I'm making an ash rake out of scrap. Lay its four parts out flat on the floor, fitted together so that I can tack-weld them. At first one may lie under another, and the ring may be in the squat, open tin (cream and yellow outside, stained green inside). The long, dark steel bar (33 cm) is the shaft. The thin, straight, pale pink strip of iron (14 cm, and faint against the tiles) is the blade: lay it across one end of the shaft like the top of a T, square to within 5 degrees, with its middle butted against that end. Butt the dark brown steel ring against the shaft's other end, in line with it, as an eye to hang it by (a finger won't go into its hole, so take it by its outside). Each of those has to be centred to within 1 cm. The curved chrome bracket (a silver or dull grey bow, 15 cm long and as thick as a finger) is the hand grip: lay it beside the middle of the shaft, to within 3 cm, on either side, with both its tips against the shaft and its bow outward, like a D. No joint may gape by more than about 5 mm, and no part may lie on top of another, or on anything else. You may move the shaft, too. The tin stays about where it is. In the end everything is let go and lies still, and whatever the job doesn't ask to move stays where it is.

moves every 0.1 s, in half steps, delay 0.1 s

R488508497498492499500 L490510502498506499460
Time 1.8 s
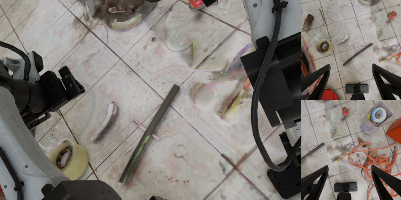C547 R490604373486590542595500532098 L390602335482587545593500536098

R477516493496484498500 L481522502496514498460
R447536486493460497500 L457554506488534497475
R417552478491438496500 L437582512485552495495
R388568471490416493500 L417606520480572495500
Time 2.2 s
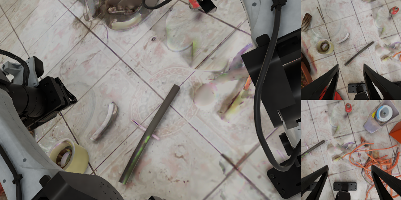C547 R487608371484591537591499541098 L385606334486590542595501530056

R371576469488404492500 L411618524479586497500
R362582469489398490500 L415610524483590499500
R362586469492396489500 L421598522488590503500
R365586467494394488500 L442560519495572506500
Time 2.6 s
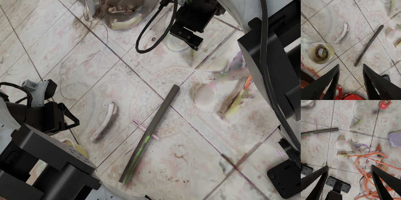C547 R467621366477595519562499578098 L370627336505596529600496496055

R365584467496394489500 L462532515501556507500
R365582467497392488460 L485508508505536504500
R366584465498392486460 L495496502504522502500
R366582465502392487472 L500494500503512499500
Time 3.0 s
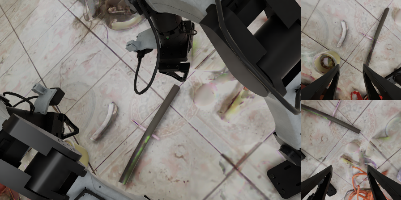C547 R446637360480598501512501599069 L363634338509596526596499471055

R366574469507392490493 L502496501502506496500
R370572471510392489500
R373574473512392488500
R386570474512398488500 L505500498
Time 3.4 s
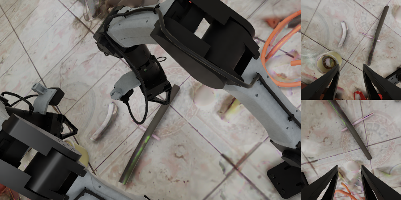C547 R423652355489599493458501591052 L362634339508596526595501468055

R398566476512404488500 L507498499
R429546482511426492500 L507498499
R453530487508444493500 L504498500
R484512492505466494500
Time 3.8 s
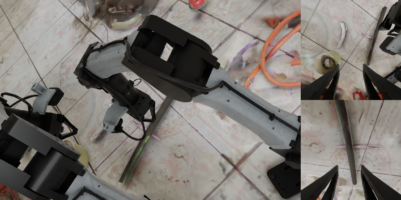C547 R406663351495600496424499564052 L363634338510596526594499467055

R496502498503480495500
R506500496498490495500
R505502494498492495500
R505502494498494495500
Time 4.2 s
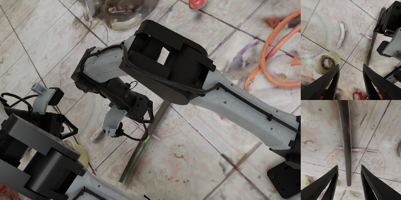C547 R404663351496600498418498557052 L363633338511596526594498467055

R505502494498496495500
R506502492496496494500
R508504493496498494500
R508502493
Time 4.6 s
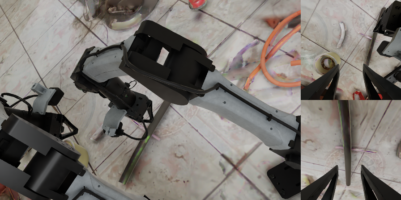C547 R404663351497600498417498556052 L363633338511596526594498467055

R505502494
R502500496
hold
hold
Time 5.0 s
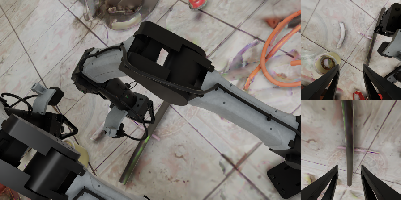C547 R405664351499600497417501555052 L363633338511596526594498467055

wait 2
R497512501
R498522504
R496540505
R498556504
R501562503
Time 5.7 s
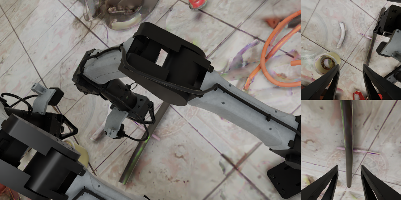C547 R405666351499600497417501555052 L363633338511596526594498467055

R498560504
R495544506
R493534505502502505500
R496522505
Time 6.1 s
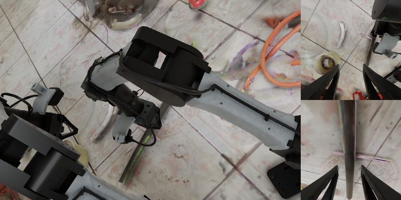C547 R405674351500600496417502555052 L363633338511596526594498467055

R498516504
R501510503
R504510502
R504508502
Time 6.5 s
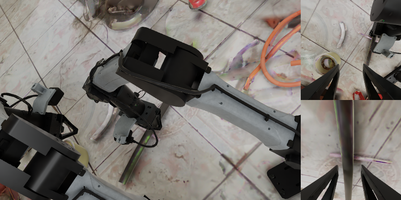C547 R405676351499600497417501555052 L363633338511596526594498467055

hold
hold
hold
hold
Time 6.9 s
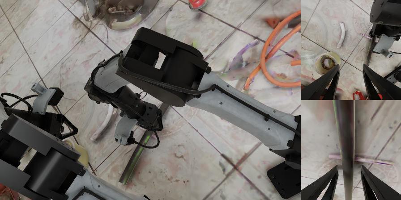C547 R404676351498600497417500555052 L363633338511596526594498467055

hold
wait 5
R501496498500500500460
R501496498500500500460
R501496498500500500475
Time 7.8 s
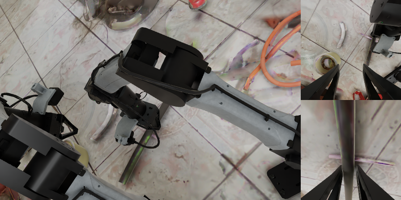C547 R405677351499600497417501555029 L363633338511596526594498467055

R497496501501500503484
R497496501501500503484
R497496501501500503484
R497486501
R497474501
R497444501
R497412501
R497384501501502503490
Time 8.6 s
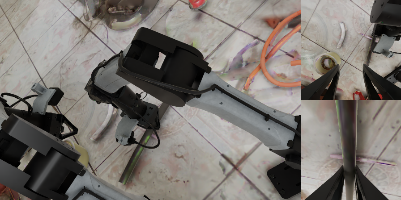C547 R406676350500600496417502555025 L363633338511596526594498467055

R491364505502504505490
R496378505505518509490
R507398499504530506490
R527426491503552504490
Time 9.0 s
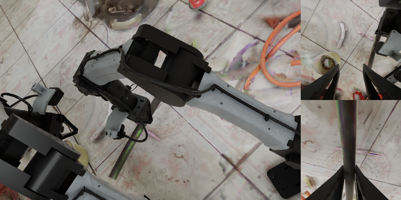C547 R405666351501600496419503558025 L363633338511596526594498467055

R536432490505568504490
R542434491507590508490
R539434497510606511490
R532436502514618513490
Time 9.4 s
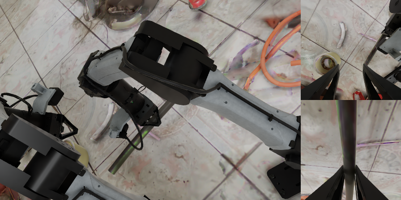C547 R413666347507600494441509581025 L363633338511596526594498467055

R528440507515624514490
R526446510515626514490
R529450509515628514490
R525450512515618514490
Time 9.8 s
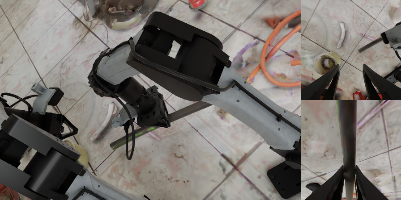C547 R422666345508600494495506600025 L363633338511596526594498467055

R520450514517610515490
R508458515516590517490
R500468518516576517490
R492498521515554516490
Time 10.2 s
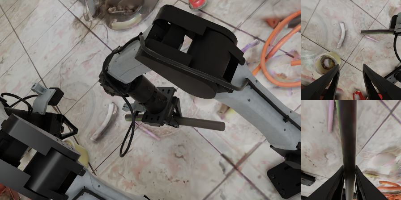C547 R429666343508599494543502590025 L363633338511596526594498467055

R485522522515538516490
R477534525516524519490
R470538526516514519490
R469524527515508516490
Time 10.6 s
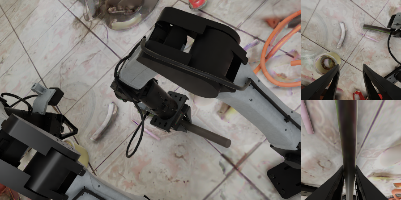C547 R432674342507600495558500581025 L363633338511596526594498467055

R475518524510506511490
R479506521507504508490
R484500519506504505490
R485500517507504503490
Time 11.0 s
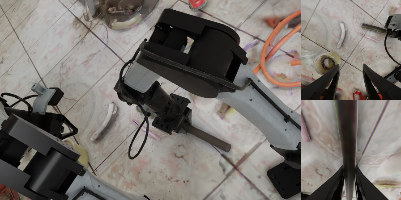C547 R430677343503600497560501580025 L363633338511596526594498467055

R485500517507504503490
R485500517507504503490
R485500517507504503490
R485500517506504505490
R485500517506504505490
R486500515506504505490
R486500515505504504490
R486500515505502504490
R489500513505502504490
R494500508
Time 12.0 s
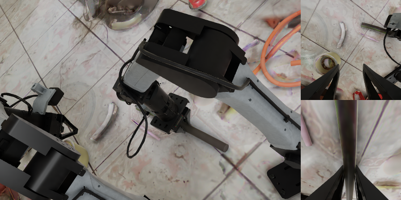C547 R429677344501600498561501579025 L363633338511596526594498467055

R497500505
hold
hold
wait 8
R501500503503498499530
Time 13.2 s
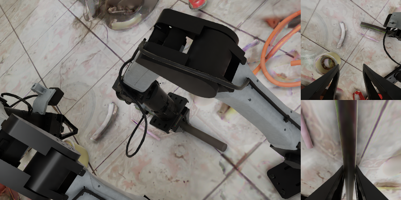C547 R428677344501600498562501579025 L363633338511596526594498467055

R501500503503498499530
R505500498499498497522
R521502479491498491500
R525502472487498489500
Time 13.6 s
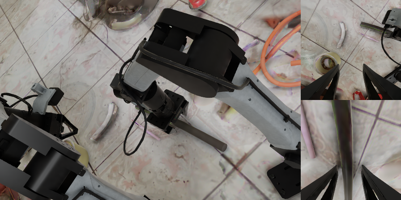C547 R425677348496600505562498578054 L363633338511596526594498467055

R525502472487498489500
R524502474487498489500 L499512511497502501500
R519502478491498491500 L499524520495504502500
R512486484494498495500 L498556546488508506500
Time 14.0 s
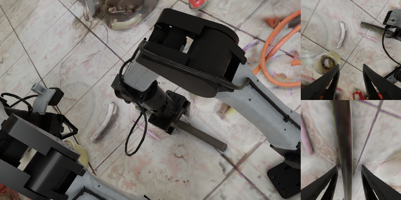C547 R427677347499600503562498578054 L362634338511596526594498467055

R505470489 L499582571482512509500
R502436496 L499610595474516512500
R499406502500502504500 L494624606473516516500
R530394508507516512482 L485616601474512521500
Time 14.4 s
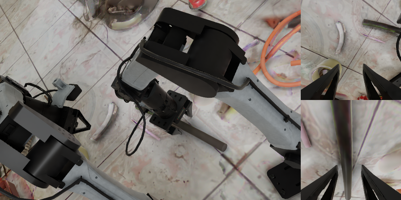C547 R429674345503600500562498578054 L364648349511598514591495459055

R566398510512532517482 L479598599480510524500
R617414516519554520490 L477562576487506523500
R647430522524572520500 L480538557491504518500
R645444525529576518500 L486514529496500513500
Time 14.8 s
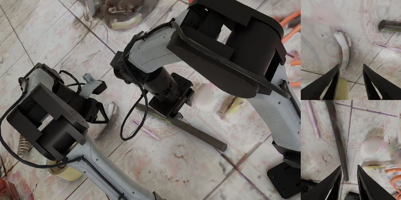C547 R440659346494600506573500568036 L363666363505600501588496452055

R631446532532574517500 L490500515498500508500
R596462531528558511500 L497496507
R570476525522544506500 L500494509
R539490516513526502500 L500496509
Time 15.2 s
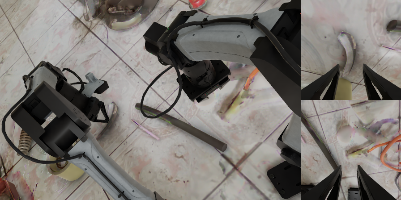C547 R460651349490597521592501540036 L361667364501600499588499452055

R521498512509516500500 L500496509
R512498512507512499500 L503498508
R506498510507508499500 L505502503
R506496510509508500500 L504502500
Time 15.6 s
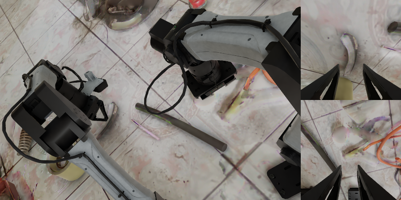C547 R463650350491597523594500534036 L361666365500600500588500452055

R506496510508506502500
R505498509506506501500
R500496509505504503500
R497498507
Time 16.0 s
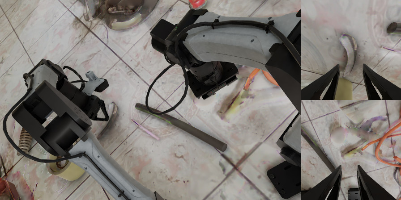C547 R464650350492597525595499532036 L361667365500600499588500452055

R497498505
R498498504
hold
hold
